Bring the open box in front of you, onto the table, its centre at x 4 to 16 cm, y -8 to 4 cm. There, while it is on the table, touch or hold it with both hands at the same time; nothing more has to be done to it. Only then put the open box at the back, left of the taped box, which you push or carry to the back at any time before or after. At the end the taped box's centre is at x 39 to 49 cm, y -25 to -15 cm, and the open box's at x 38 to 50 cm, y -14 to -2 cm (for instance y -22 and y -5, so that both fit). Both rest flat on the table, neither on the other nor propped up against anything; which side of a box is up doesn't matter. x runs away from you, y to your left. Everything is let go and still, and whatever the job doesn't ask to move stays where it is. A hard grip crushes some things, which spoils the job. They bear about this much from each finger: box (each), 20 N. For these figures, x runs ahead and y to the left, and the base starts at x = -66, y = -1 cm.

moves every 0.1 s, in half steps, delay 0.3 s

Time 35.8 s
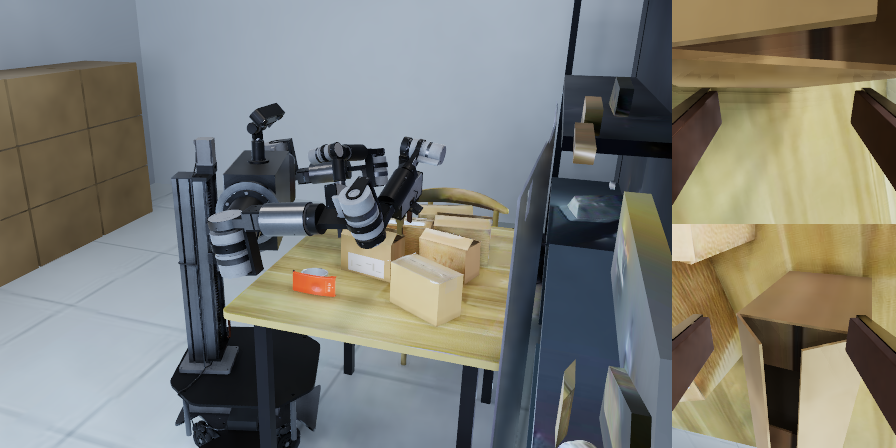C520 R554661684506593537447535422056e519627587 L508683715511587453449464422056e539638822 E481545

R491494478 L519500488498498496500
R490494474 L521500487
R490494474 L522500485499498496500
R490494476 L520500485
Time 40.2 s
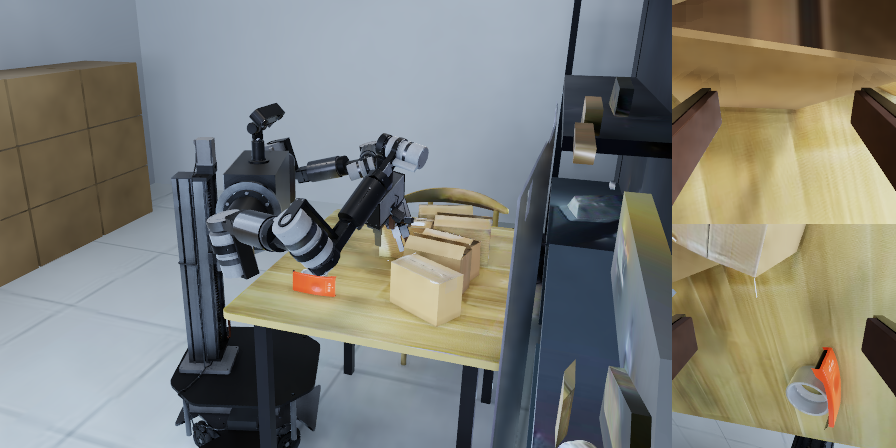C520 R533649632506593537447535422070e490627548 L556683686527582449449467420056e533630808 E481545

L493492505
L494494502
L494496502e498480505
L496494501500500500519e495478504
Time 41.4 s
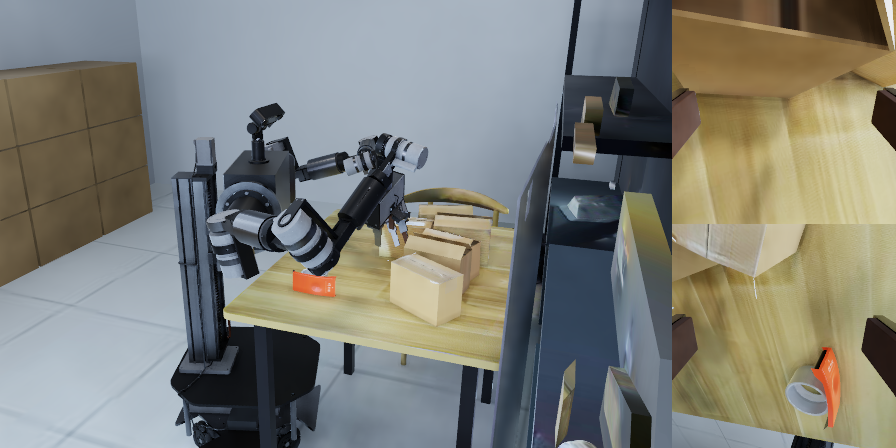C520 R533649632506593537447535422070e490627548 L553679688527582449449467420074e532624810 E481545

L500494500
L500496500
L500496500
L500494500
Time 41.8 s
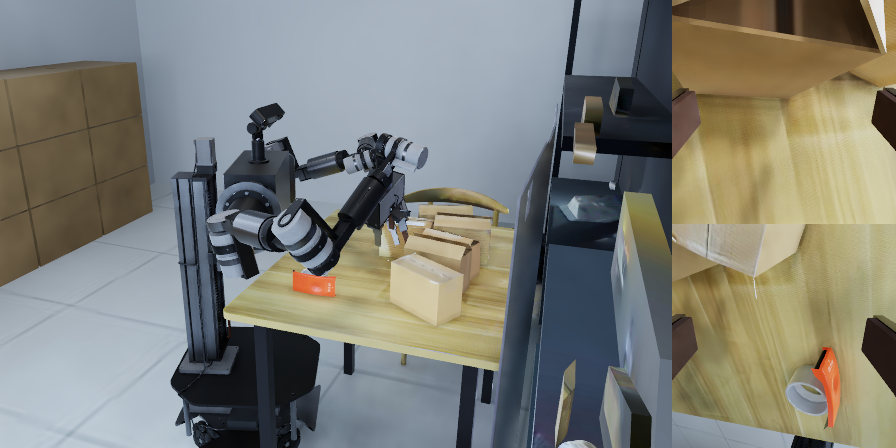C520 R533649632506593537447535422070e490627548 L553678688527582449449467420074e532623810 E481545

L500494500
L500496500
Le496488501
Le496488501
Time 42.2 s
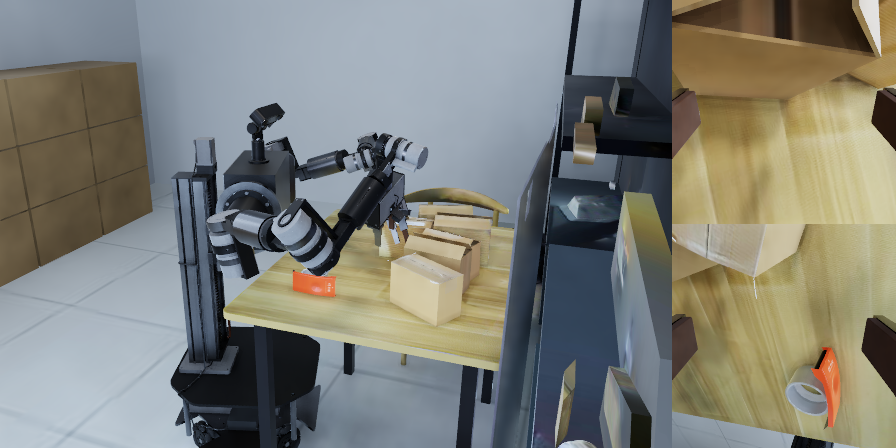C520 R533649632506593537447535422070e490627548 L553677688527582449449467420074e531622810 E481545

hold
hold
hold
L485446536499500503500e499466535
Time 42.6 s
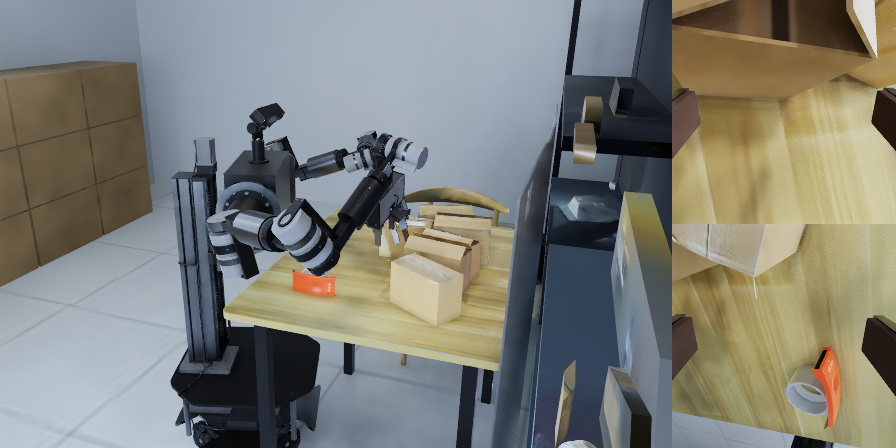C520 R533649632506593537447535422070e490627548 L553676688527582449449467420074e531616815 E481545

L441332621500498504500e492400613
L398262684499498498500e471360663
L406312655498502494500e463392638
L462420565e479456560
L493486509
L500500500
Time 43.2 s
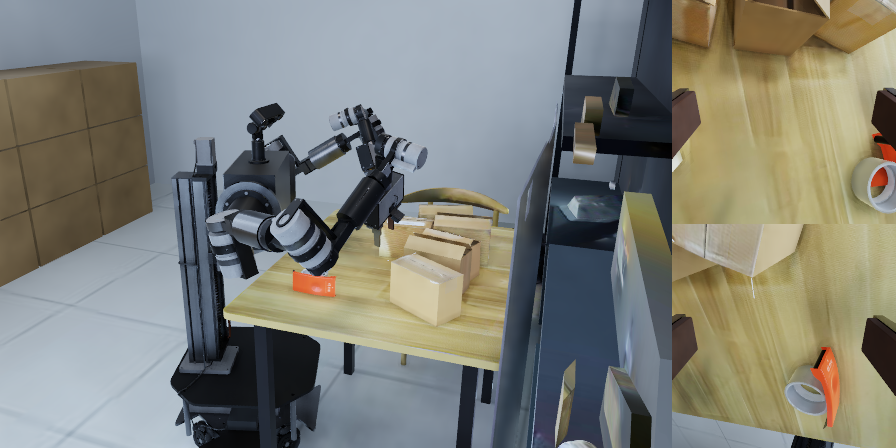C520 R533649632506593537447535422070e490627548 L535639718526582449449467421074e528602832 E481545

hold
hold
hold
hold
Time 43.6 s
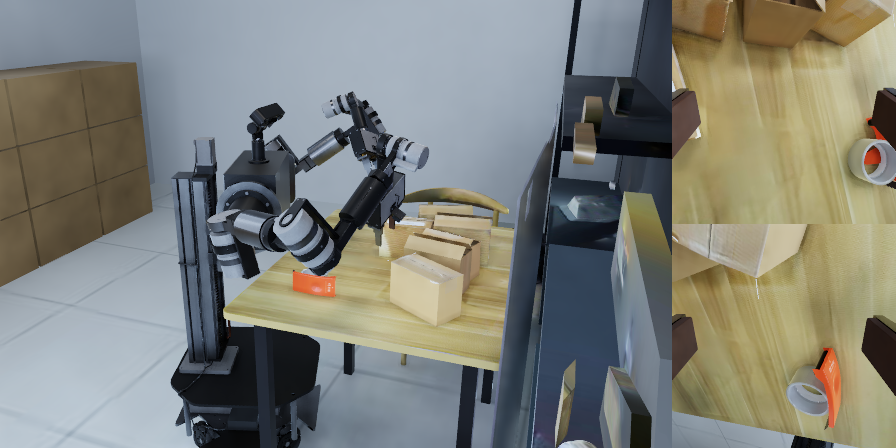C520 R534649633506593537448535422070e491627548 L535637720527582449449467420074e526597839 E481545

hold
hold
hold
hold
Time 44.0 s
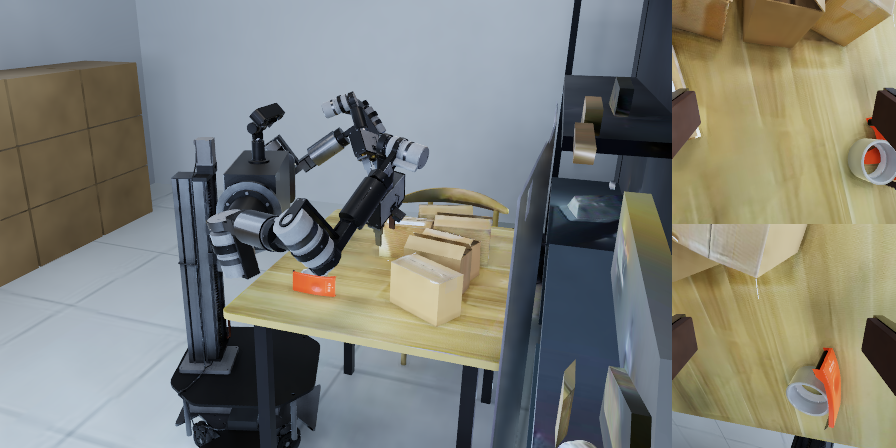C520 R534649633506593537448535422070e491627548 L535637720527582449449467420074e526597839 E481545

hold
hold
hold
hold
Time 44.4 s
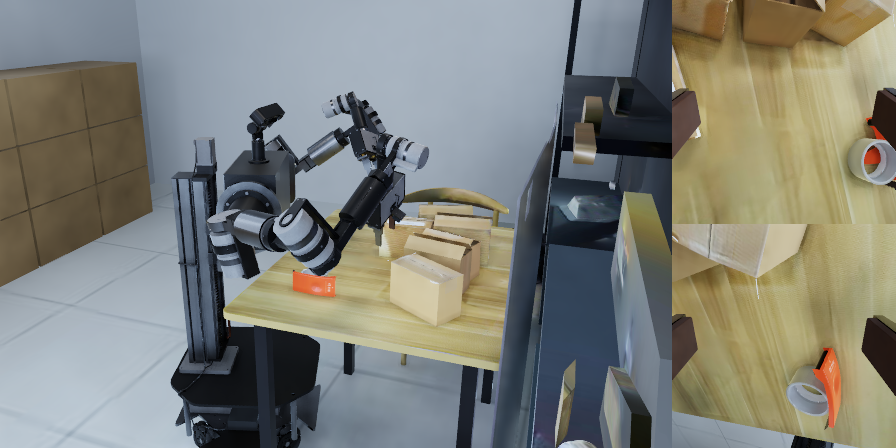C520 R534649633506593537448535422070e491627548 L535637720527582449449467420074e526597839 E481545

done
